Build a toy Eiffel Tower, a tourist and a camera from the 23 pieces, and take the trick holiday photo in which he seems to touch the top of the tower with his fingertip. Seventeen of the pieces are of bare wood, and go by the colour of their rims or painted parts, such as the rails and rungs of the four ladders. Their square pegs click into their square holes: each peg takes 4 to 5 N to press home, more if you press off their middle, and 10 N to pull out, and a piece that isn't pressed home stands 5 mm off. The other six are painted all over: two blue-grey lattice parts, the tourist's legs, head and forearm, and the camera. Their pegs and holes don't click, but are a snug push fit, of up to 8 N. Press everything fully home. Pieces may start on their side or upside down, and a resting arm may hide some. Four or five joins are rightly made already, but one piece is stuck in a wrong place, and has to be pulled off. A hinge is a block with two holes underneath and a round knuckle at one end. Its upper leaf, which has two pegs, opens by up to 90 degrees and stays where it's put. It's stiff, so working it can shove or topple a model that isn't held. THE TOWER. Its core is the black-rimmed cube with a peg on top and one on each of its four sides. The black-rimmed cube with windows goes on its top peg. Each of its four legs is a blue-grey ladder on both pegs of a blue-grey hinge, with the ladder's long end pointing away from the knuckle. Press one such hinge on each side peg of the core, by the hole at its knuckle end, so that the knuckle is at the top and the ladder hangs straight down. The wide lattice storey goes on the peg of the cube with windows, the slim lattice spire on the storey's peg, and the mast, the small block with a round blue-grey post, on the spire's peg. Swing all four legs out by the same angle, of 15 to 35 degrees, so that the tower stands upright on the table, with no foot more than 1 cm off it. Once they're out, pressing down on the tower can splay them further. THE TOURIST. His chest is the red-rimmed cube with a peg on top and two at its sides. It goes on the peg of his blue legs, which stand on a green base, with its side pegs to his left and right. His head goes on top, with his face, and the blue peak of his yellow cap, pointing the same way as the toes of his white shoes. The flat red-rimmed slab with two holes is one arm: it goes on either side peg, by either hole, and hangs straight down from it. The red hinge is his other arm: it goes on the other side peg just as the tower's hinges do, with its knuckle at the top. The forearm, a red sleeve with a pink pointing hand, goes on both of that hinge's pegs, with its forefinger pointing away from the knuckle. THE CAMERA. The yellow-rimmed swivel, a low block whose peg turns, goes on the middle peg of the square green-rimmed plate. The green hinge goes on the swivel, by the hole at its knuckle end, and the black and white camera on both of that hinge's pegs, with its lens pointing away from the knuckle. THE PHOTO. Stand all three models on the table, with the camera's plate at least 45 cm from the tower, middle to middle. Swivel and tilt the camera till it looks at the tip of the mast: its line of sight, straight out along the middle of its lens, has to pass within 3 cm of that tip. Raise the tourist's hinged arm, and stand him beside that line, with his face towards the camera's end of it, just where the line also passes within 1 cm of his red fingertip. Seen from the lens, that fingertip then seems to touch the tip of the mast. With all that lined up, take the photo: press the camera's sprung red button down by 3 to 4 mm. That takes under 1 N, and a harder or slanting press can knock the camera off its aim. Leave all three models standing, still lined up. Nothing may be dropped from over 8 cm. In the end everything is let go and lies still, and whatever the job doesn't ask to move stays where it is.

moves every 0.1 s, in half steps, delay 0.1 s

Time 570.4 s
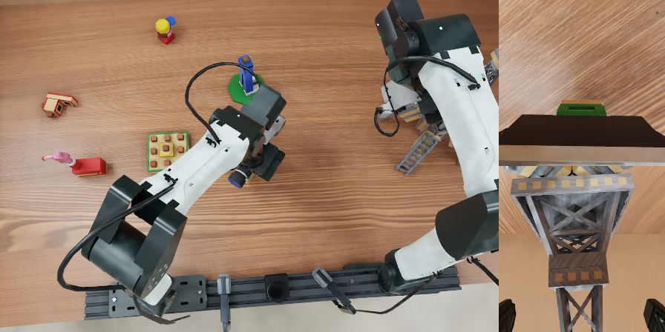C572 R593661334569571516483493598082 L499705318509598515587499451072

L463458523507446493490
L462456522507444493490
L460456523508444494490
L461456525508444494490
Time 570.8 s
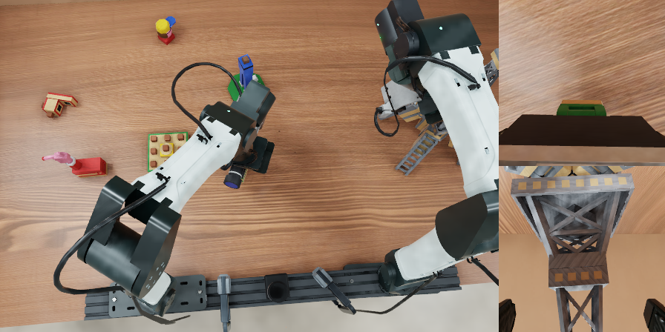C572 R593661334569571516483493598082 L493704319505599514597499476072

L461454525508444494490
L462452526511444495490
L462452526513444494490
L462452526513444494490
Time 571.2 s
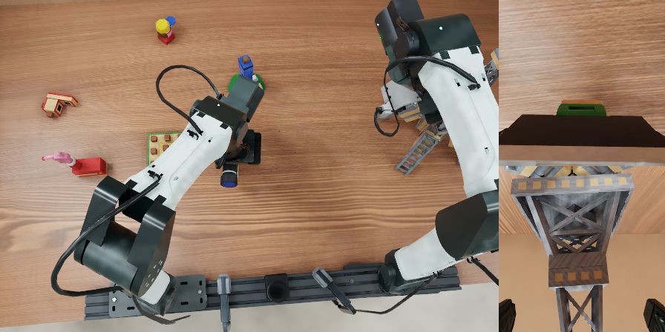C572 R593661334569571516483493598082 L486703320499599513600500503072

L459454526512444496490
L459454526512444496490
L459454526512444496490
L459456526513444498490
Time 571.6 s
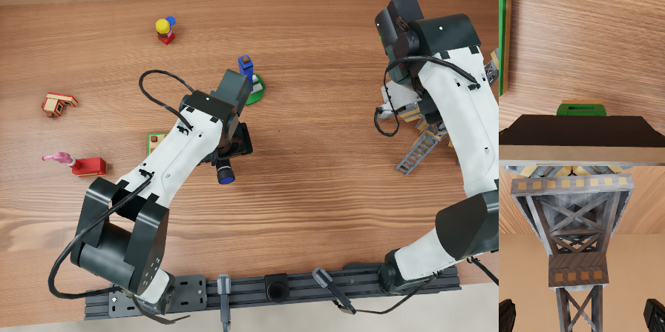C572 R593661334569571516483493598082 L480701321495599511596502529072

L458458524515444497490
L457460522513444498490
L456460521512444499490
L455460524514446500490
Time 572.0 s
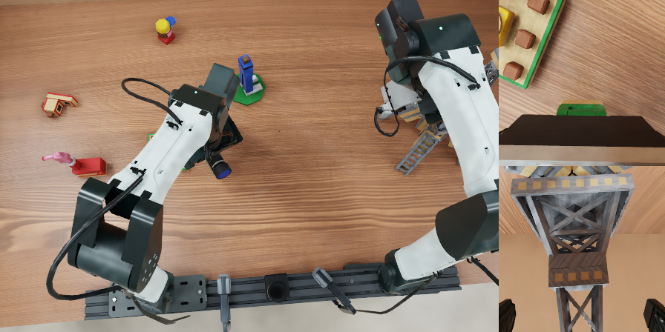C572 R593661334569571516483493598082 L474700322491599509584503554072

L457462525514446500490
L453464520513444501490
L454466522513444501490
L453468520514444503490
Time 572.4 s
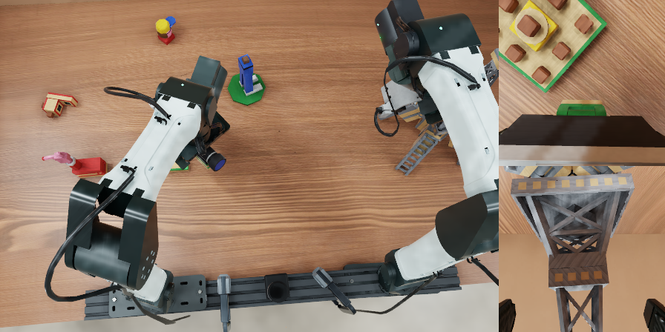C572 R593661334569571516483493598082 L468697323487599509567502574072

L455470519512444504490
L454472517509444503490
L452474519511444505490
L450478520511444505490
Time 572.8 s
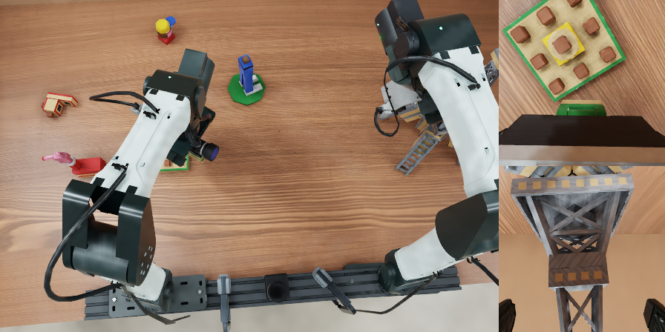C572 R593661334569571516483493598082 L461695325483598507541501591072

L451478517511444505490
L451478517511444505490
L450476515512446506490
L451478514512448506490
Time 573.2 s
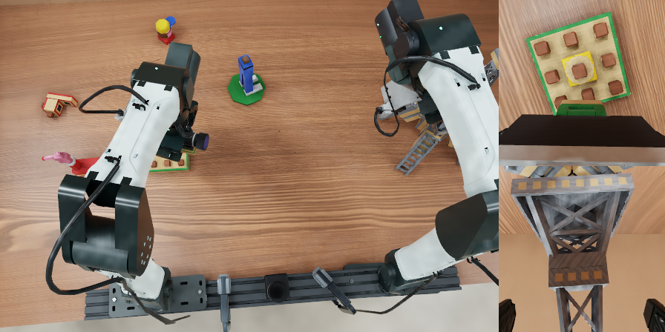C572 R593661334569571516483493598082 L455694326480598504519500598072

L453478513512448506490
L465494512509462506490
L476504512508474504490
L483510507507486503490
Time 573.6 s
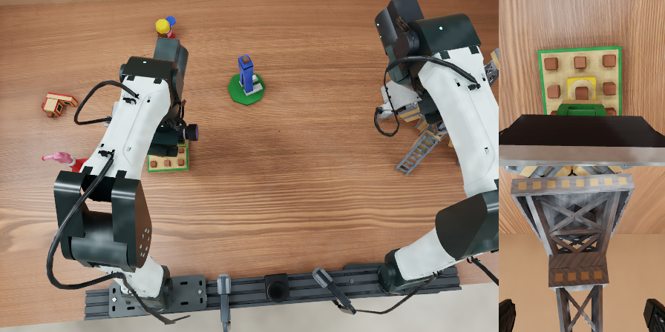C572 R593661334569571516483493598082 L451694326477597501499499600072

L485512506507490503490
L484516499502492503490
L484510494501494504490
L484512494501494504490
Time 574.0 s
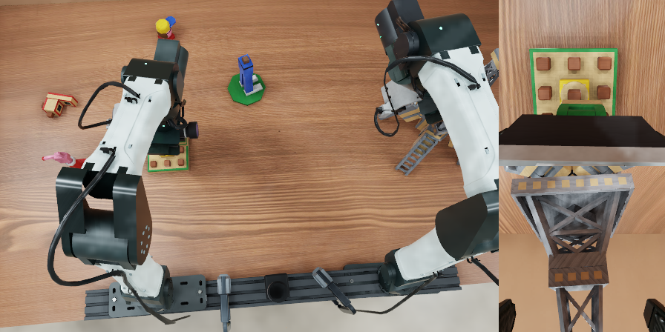C572 R593661334569571516483493598082 L451696328477597503496496600072

L485514496
L485516496
L487512495
L487506495
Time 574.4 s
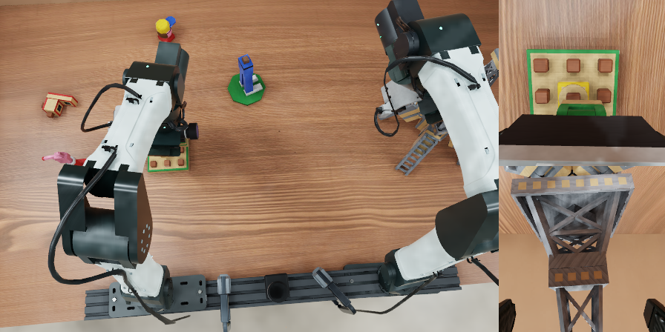C572 R593661334569571516483493598082 L451698328477597503495496600072

L487502495
L487502495
L487502495
L488500496
L488500496
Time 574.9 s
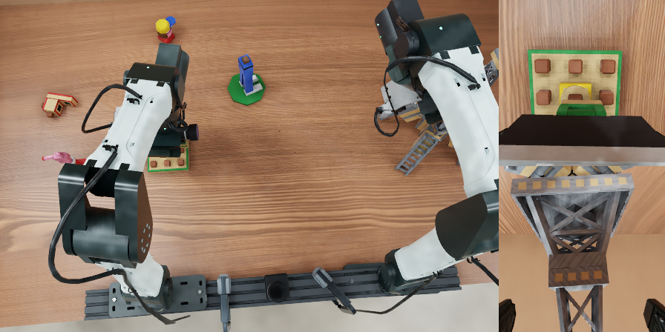C572 R593661334569571516483493598082 L450699328476597503495496600072

L486500497
L488500496
L488500496
L486500497
L488500496
L488500496
L491502497499500503490
L493504497498502501490
L491506497
L488506496497502502490
L488504496
L488502496
L488500496
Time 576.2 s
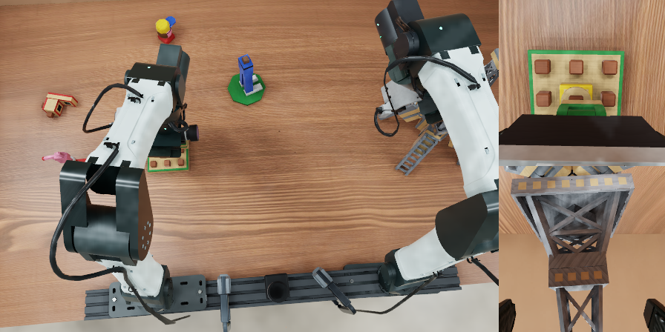C572 R593661334569571516483493598082 L450700328476597502495497600072

L488498496
L489498495
L492500496
L492500496
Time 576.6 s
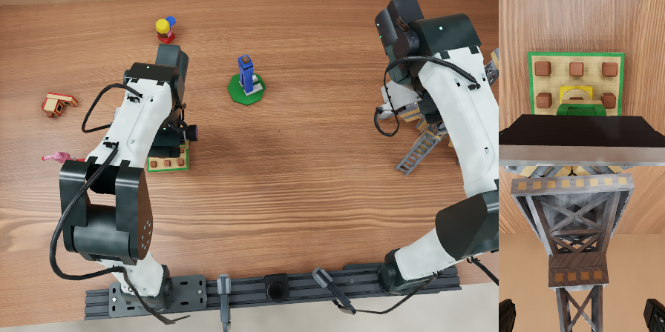C572 R593661334569571516483493598082 L450700328476597501495497600072

L492498496
L492500496
L492498496
L492498496
L492500496
L492498496
L492498496
L493502497
L495504496498500501490
L494506495
L491508494497500502490
L491506494
L492506496
L492502496
L492502496
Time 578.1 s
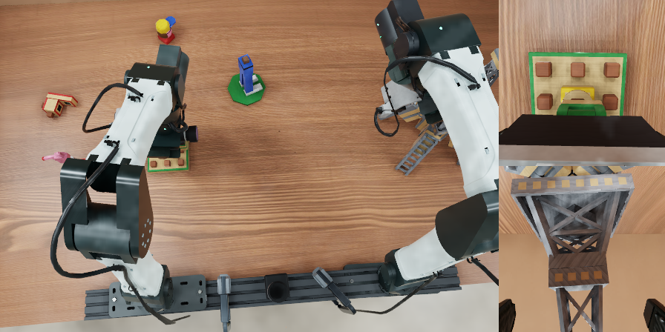C572 R593661334569571516483493598082 L450700327476597500495498600072

L492502496
L492502496
L492502496
L492502496
L492502496
L492502496
L494500499
L496498501
L497498502
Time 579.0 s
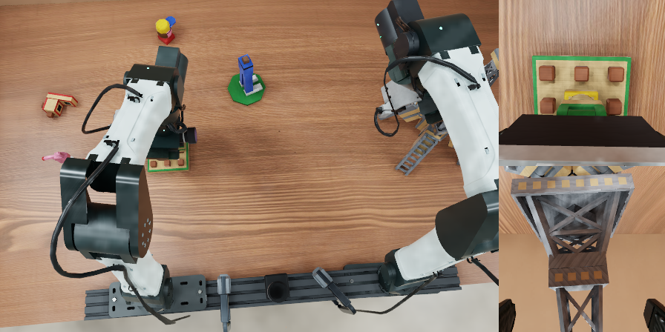C572 R593661334569571516483493598082 L449701327475597500495499600072

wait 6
L500504500499500498490
L501510497497500499490
L502514496494500499490
L501518494493500500490
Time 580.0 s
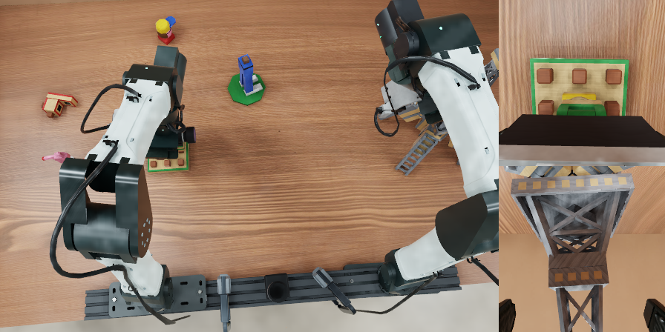C572 R593661334569571516483493598082 L449701327475597500495499600072

L502510496
L503504498497500499490
L503504498
L503504498
L503504498
L503504498
L503504498
L502504499
L503504501
L503504501
L503504501
L503504501
L503504501
L503504501
L503504501
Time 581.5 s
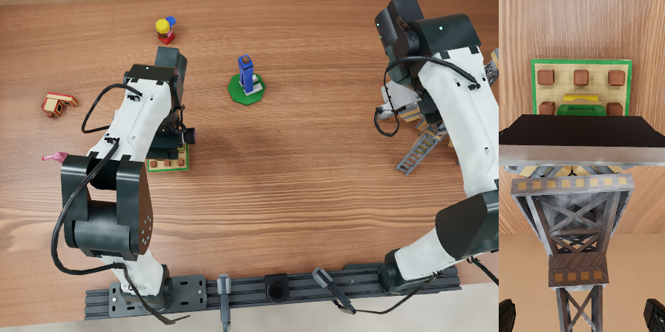C572 R593661334569571516483493598082 L449702327475597498495500600072

hold
L502492503
L502492503
L505506497502500499490
L508520490499500498490
L507522485
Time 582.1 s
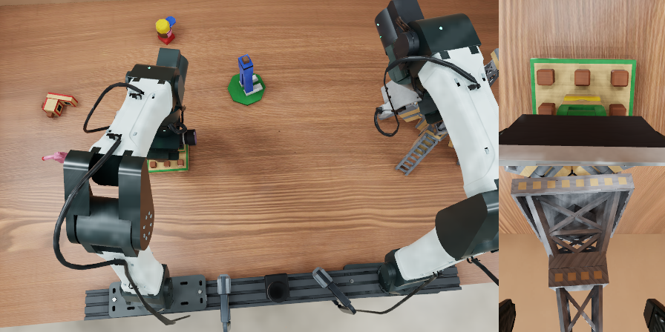C572 R593661334569571516483493598082 L449704327475597497495502600072

L506524481495500496490
L508528477491500494490
L508528477491498494490
L508528477491498494490
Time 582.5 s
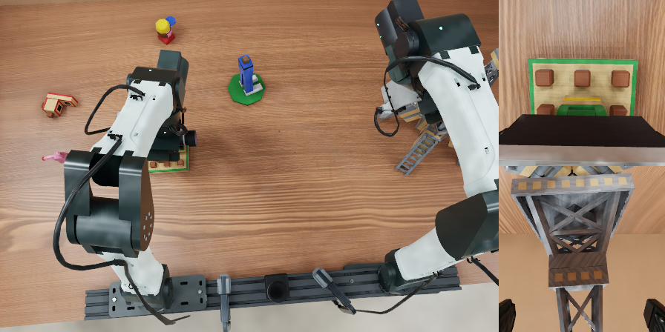C572 R593661334569571516483493598082 L449705326475597497495501600072

L506518484493500497490
L503508491497500499490
L501502494500500500490
L498498497503500501490
hold
L499498496
L499498496
L499498496
L499498496
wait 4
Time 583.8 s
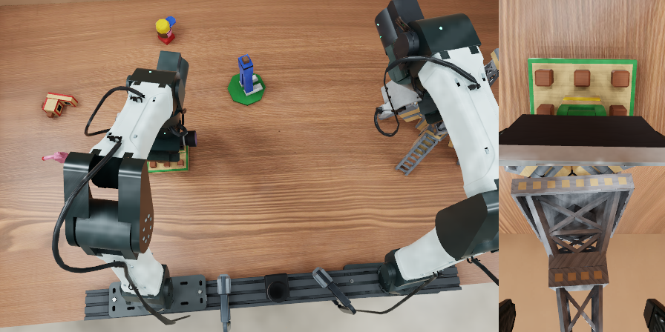C572 R593661334569571516483493598082 L449705326475597499495500600072

hold
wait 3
L497500499501500494490
L496504501501500487490
L498504501500500478490
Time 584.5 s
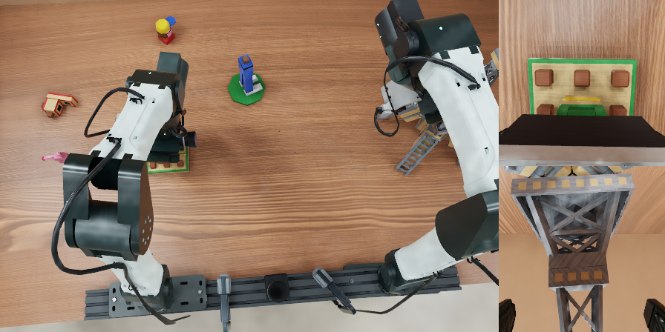C572 R593661334569571516483493598082 L449705326475597499495500600072

L500506500499500471490
L500504500500502468490
L500506500500504468490
L500506500500504468490
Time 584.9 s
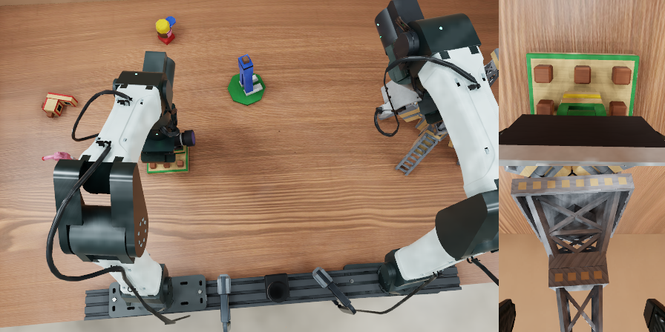C572 R593661334569571516483493598082 L448704326488599500494500600072

L500504500500504468490
L500506500500504468490
L500506500502504467490
L500506500501504470490
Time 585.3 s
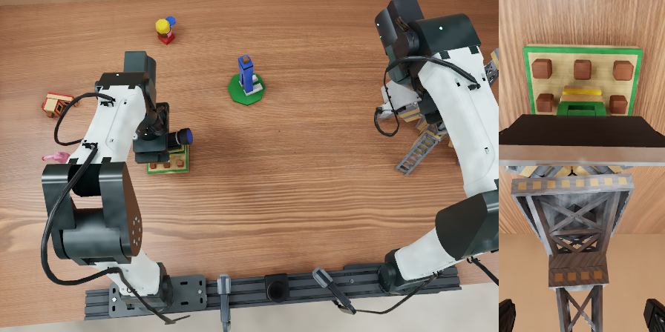C572 R593661334569571516483493598082 L448704326503600500494500600072

L502506499499504471490
L502506499498504477490
L503506501499504481490
L504506502500502486490
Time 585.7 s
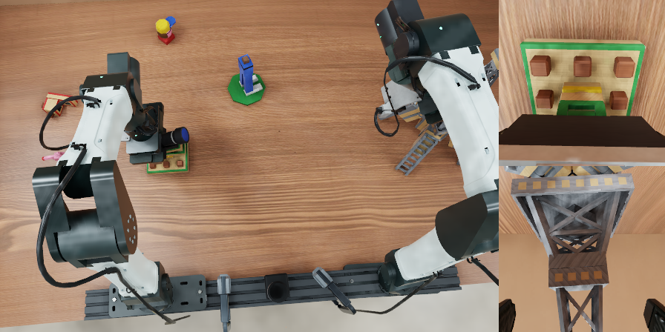C572 R593661334569571516483493598082 L447704326513599502495499600072

L504508502499502488490
L503508501499502491490
L504508499497502492490
L503508501497500492490
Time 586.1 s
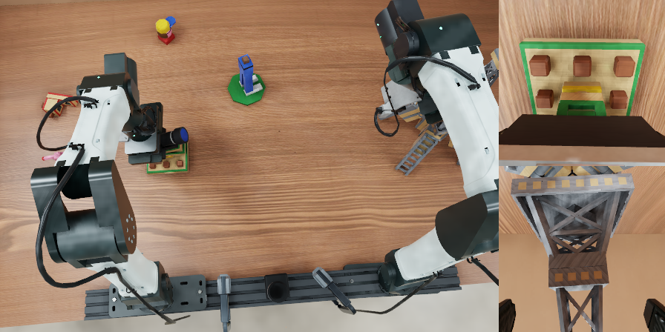C572 R593661334569571516483493598082 L447704326513599502495499600072

L503508501497500492490
L503508501499500491490
L503508501499500491490
L503508501497500492490
L501506502497500492490
L501506502497500492490
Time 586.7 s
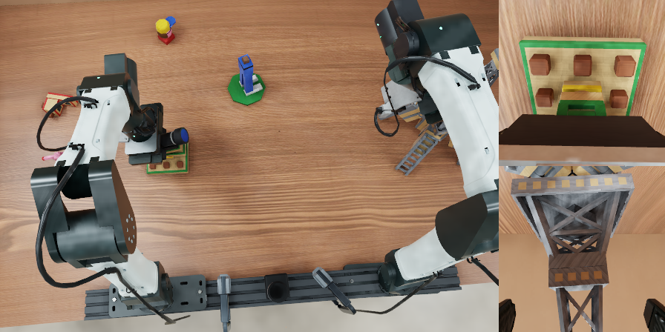C572 R593661334569571516483493598082 L447704325514599501495499600072

L501506504500500493490
L501506504500500493490
L502506503498500494490
L500504500500500493490
L498500501501500494490
L500500500502500492490
L498500501502500492490
L498500501502500492490
L498500501500500493490
L498500501501500494490
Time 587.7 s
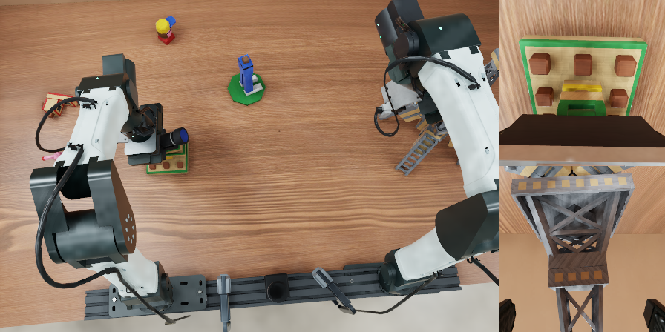C572 R593661334569571516483493598082 L447704325515599501495499600072

hold
L500500500
hold
hold
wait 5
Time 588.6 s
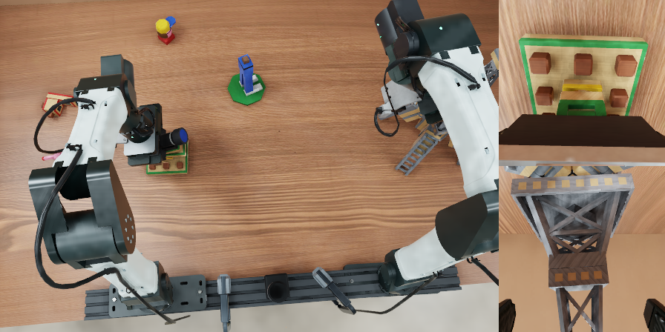C572 R593661334569571516483493598082 L447704325517599502495499600072

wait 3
L500500500500496500490
L500500500500494500490
L500500500500492500490
L500500500500492500490
L500500500500492500490
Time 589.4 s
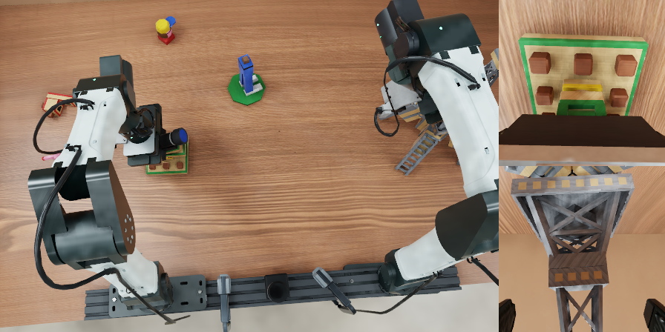C572 R593661334569571516483493598082 L447704325517598502494499600072

L500500500500494500490
hold
hold
hold
hold
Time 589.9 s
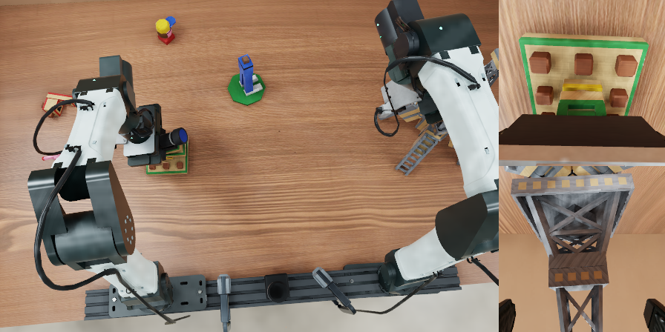C572 R593661334569571516483493598082 L447704325517598502494499600072

hold
hold
hold
hold
